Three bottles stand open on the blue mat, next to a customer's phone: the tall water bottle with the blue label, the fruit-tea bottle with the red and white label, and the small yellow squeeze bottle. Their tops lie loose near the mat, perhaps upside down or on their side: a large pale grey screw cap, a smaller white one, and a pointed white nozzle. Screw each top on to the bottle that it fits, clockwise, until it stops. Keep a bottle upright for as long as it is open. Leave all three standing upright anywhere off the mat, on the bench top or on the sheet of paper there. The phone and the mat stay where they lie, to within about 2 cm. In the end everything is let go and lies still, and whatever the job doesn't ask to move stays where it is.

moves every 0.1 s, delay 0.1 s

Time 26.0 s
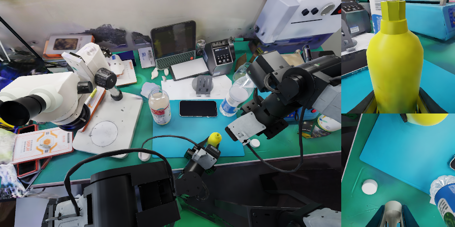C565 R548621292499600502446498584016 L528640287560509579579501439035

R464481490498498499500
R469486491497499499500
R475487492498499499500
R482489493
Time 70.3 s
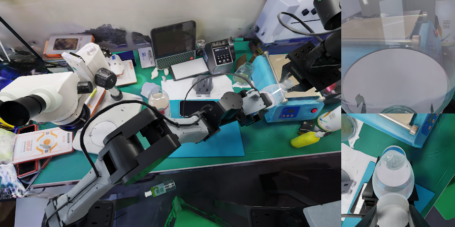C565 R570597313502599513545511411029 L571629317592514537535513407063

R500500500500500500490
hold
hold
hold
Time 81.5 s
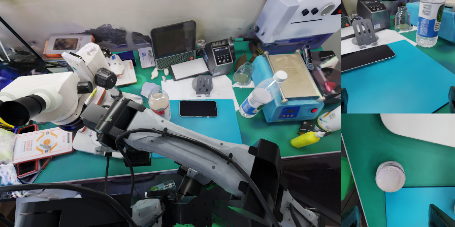C565 R470633279500600503496497600067 L519631277546516587588500453098

R498517493497495498500 L499504499
R498513493498496499500 L499504499
R499509492498497499500 L499504500
R500508492497498499500 L499504500
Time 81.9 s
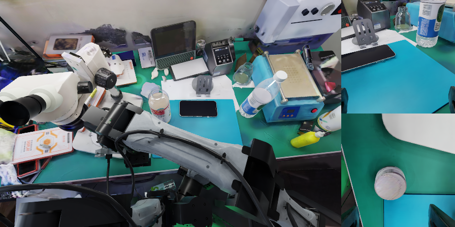C565 R469636279500600503493497600067 L519631277546516587589500454098

R501506492497499499500 L499504500
R501506492497499499500 L499503500
R502506492497499498500 L499503500
R502506492497499498500 L499503499
R502506492497500498500 L500503499
R501505493 L500503500
R501505493 L500503500
R500505493 L500503500
R500505493 L500503500
R500505493 L500503500
R500505493 L500503500
R500505493 L500503499
R500505494 L500502499
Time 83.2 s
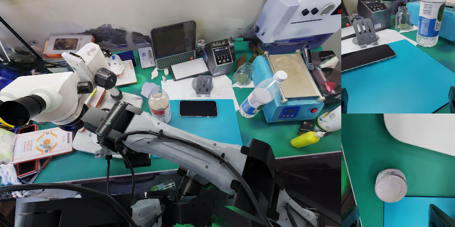C565 R468637279500600502492498600067 L519631277546516587589501454098

R501503495 L500502500
R501501497 L500503500
R502500498 L500502500
R502500498 L500502500
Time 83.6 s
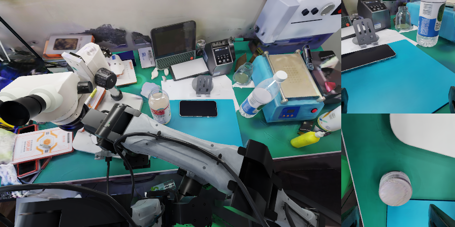C565 R468638278500600501491499600067 L519631277546516587589501454098

R502500498 L500502500
R502500499 L500502500
R502500498 L500502499
R502500499 L500502499
R502500499 L500502500
R502508500 L500502500
R503515500 L500502500
R503520501 L500502500
R501515502 L500502500
R498510503 L500502500
R497509503 L500502500
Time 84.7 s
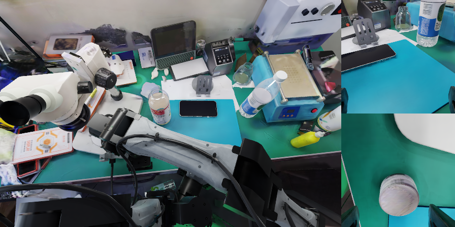C565 R469643277502600499491501600067 L519631277546516587589501454098

R500511502 L500502500
R500510502
R500508502
R500508502
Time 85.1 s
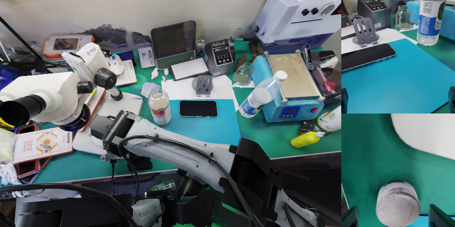C565 R469646277501600500491500600067 L519632277546517587589502454098

R500509502
R501508502
R501505502
R500503502
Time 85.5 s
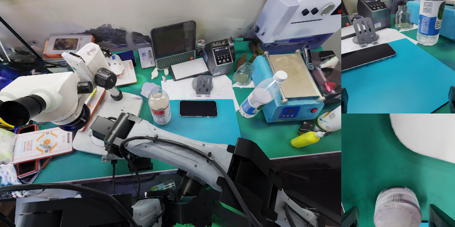C565 R469648278501600500491500600067 L519632277546517587589502454098

R501503502
R502502501
R502502501
R502503501
R502503501
R502503501
R502503501
R502502501
R502502501
R502503501
R502502501
R502502501
R502502501
R502502501
R502502501
R502502501
R502503501
R502502501
R501501501
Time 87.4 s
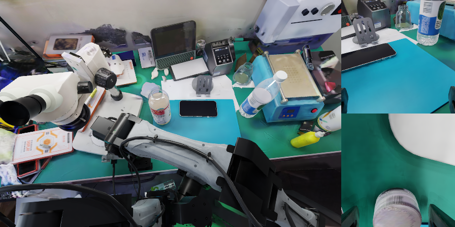C565 R469648278501600500491500600067 L519632277546517587589502454098

hold
hold
R500500501500500500493
R500500501500500500493
R500500501500500500486
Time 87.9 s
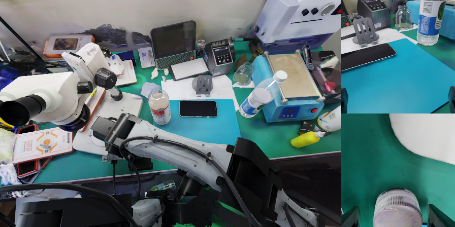C565 R469649278501600500491500600063 L519632277546517587589502454098

R500500501500500500486
R500500501500500500486
R500500500500500500486
R500500500500500500486
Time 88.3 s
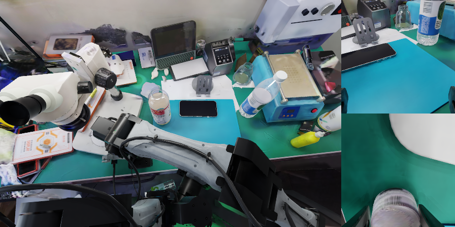C565 R469649278501600500491500600043 L519632277546517587589502453098

R500500500501500500486
R500500500501500500493
R500500501501500500493
R501485501500500500493
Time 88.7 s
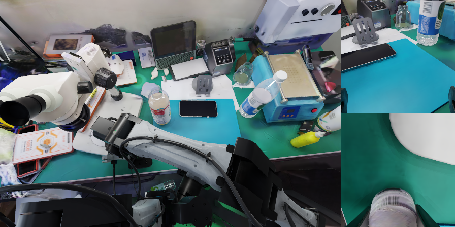C565 R469649278501600500491500600040 L519632277546517587588502453098

R501470502
R501469501
R504462500
R512460498500500499490
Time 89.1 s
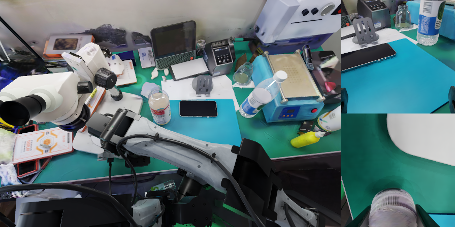C565 R467643278499600501491499600040 L519632277546517587588502453098

R514451499
R517443501501500502490
R520437503503500504490
R524434503503500505490
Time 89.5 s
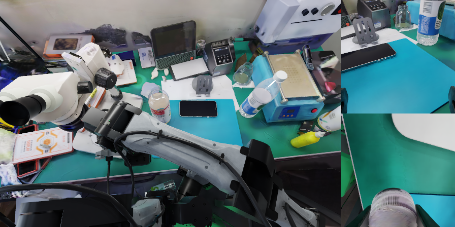C565 R470635278501600500492500600040 L519632277546517587588502453098

R527435505504499506490
R530439506504499506490
R533444507504499505490
R538452508504499503490
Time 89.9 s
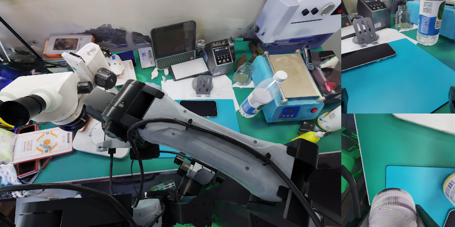C565 R476619280496600502492497600040 L519632277546517587588502453098

R541458510504499502490
R543462511504499502490
R544465513505499502490
R545467513505499501490
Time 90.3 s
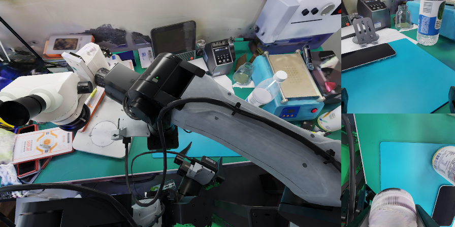C565 R487610284495600504494496600040 L519632277546517587588502453098

R546469513506499501490
R547470512506499501490
R548472511507499500490
R547471511507499500490
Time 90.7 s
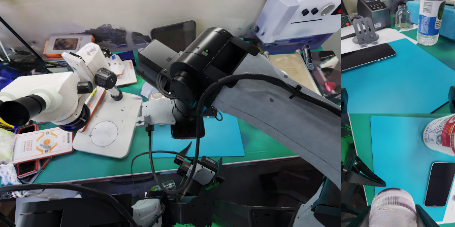C565 R499605288494600505495494600040 L519632277546517587588502453098

R548472509508499500490 L494501504499496500500
R549473507508499500490 L488502508499491501500
R550475505508499500490 L483503512498487501500
R549474505508499500490 L479500514499484499500
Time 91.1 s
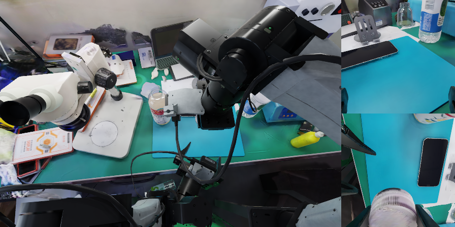C565 R515599292494599510498490599040 L518633278543518588589503455098

R548476504508499500490 L476497517500482498500
R548477503508499499490 L473495519501480498500
R549478501508499499490 L472493520502479497500
R550478499509500499490 L471491519503479497500
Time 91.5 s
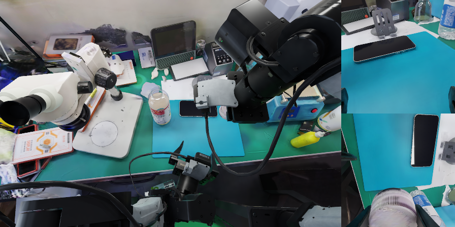C565 R529594295494599515500485599040 L513635281531520593594505468098

R550479498509500498490 L470490518503479497500
R549479496509500498490 L469490519504479497500
R549480495508500497490 L468490519504480497500
R549481494508500497490 L467489519505480497500
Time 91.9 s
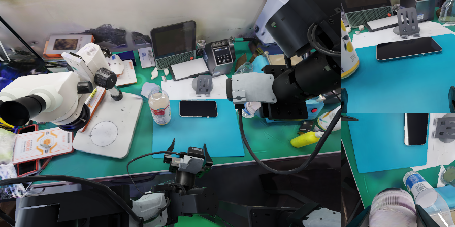C565 R542589295495598519503481598040 L507636285517519597598505482098

R549482493508500497490 L466489519506480497500
R548482491509500497490 L467488519507480497500
R547483490509500497490 L467488519507480498500
R545482488509500497490 L467488518507482498500
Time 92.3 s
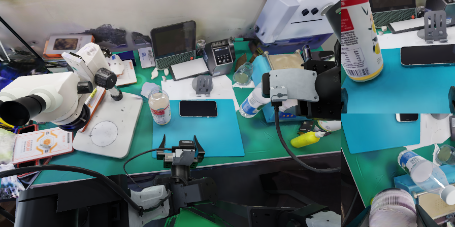C565 R560585295498596526508474596040 L498636291499516599600505500098

R540483489508499497490 L469489515507484499500
R533485489507498497490 L471491512507486501500
R526488489506498498490 L476490510507488501500
R516491490505497498490 L482490507506490500500
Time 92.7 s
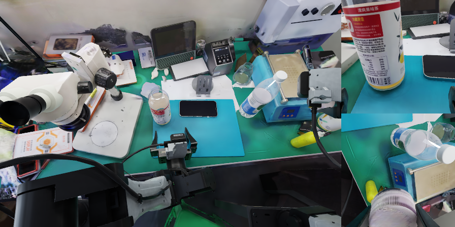C565 R573581293501595532510468594040 L492635296486513598599503514098

R512492491505498499490 L486492505505493501500
R511491491505498499490 L489493503505495501500
R511491492505499499490 L490494502504496502500
R510491492505499499490 L490494502504496502500
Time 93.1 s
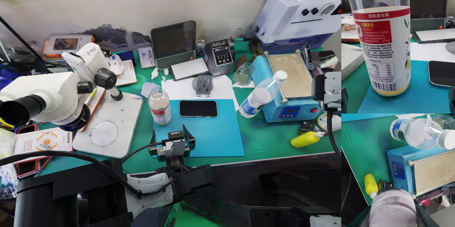C565 R578580292503594534510466593040 L490634297482512598598501518098

R508491492505499499490 L489495501503496503500
R508492492505499499490 L489496501503496503500
R508492492505499499490 L490495502503496503500
R507492493505499499490 L491494502504496503500
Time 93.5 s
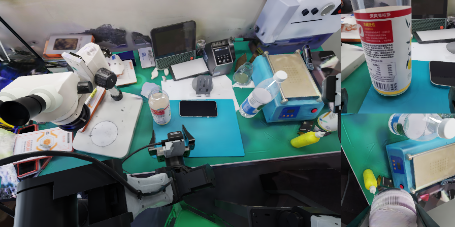C565 R582579291503593535510464593040 L490634297482512598598501518098

R504492495505499499490 L492494502504496502500
R502493496504499499490 L492494502504496502500
R500493496504499499490 L492494502503497502500
R500493496504499499490 L492494502503497502500
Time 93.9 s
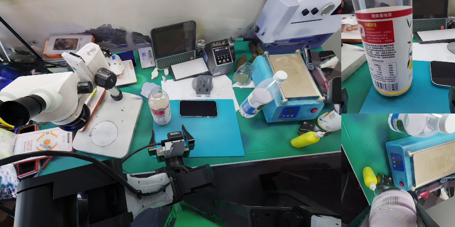C565 R583579290504593536510464593040 L490634297482511598598501518098

R500493496504500499490 L492494502503497502500
R500493496504500499490 L492495502503497502500
R500493496504500500490 L491495502503497503500
R501493496504500499490 L491495502503497503500
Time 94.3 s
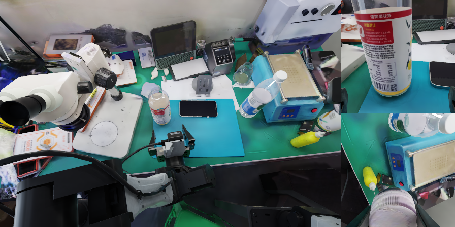C565 R583579290504593536510464593040 L490634297482511598598501518098

R500493496504500499490 L491495502503496503500
R500493496504500499490 L490496501503496503500
R500494496504500499490 L490496502503496503500
R501494496504500499490 L491495502503497502500
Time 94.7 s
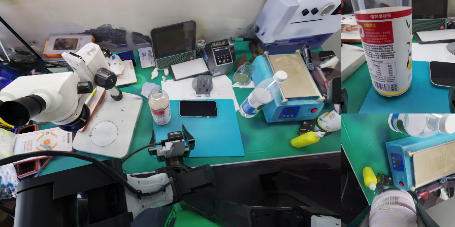C565 R583579290504593536510464593040 L490634297482511598598501518098

R501493496504500499490 L492494502503497502500
R501493496504500499490 L492495502503497502500
R500493496504500499490 L491495502503496503500
R500493496504500499490 L491495502503496503500
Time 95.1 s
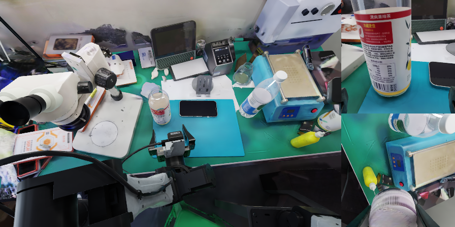C565 R583579290504593536510464593040 L490634297482511598598501518098

R500493496504500499490 L491495502503496503500
R501493496504500499490 L492495502503497502500
R501493496504500499490 L492494502503497502500
R500494497504500499490 L492494502504497502500
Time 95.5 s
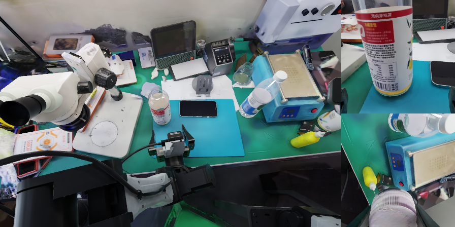C565 R583578290504593537510463592040 L490634297482511598598501518098

R500496498 L491495502503497502500
R501496499 L491495502503497503500
R501496499 L490496502503496503500
R501496499 L490496501503496503500
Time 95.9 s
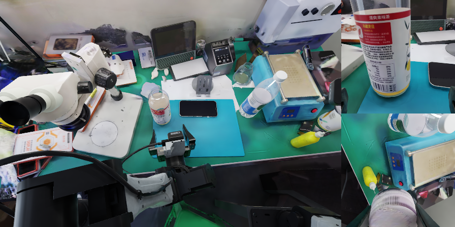C565 R583578289504593537509463592040 L490634297482511598598500518098

R501496499 L490496501503496503500
R501496499 L491495502503496503500
R501496499 L492494502503497502500
R500496499 L493494502503497502500
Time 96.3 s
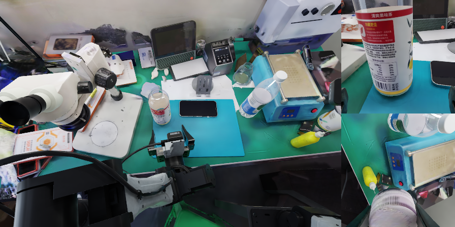C565 R583578289504593537509463592040 L489634297482511598598502518098

R501496499 L493494502504497502500
R501496499 L492495502503497502500
R501496499 L491495502503497502500
R500496499 L490496501503496503500
